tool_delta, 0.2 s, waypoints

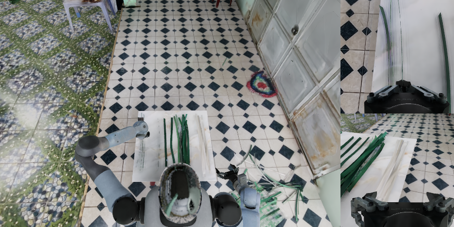R 359 1259 403, -24 60 76, 96 2 28, 103. L -185 1341 652, -2 97 26, 100 0 7, 2. Camera 1385, 1 84 54, 100 -1 0

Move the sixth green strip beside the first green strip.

L493537496499500501498
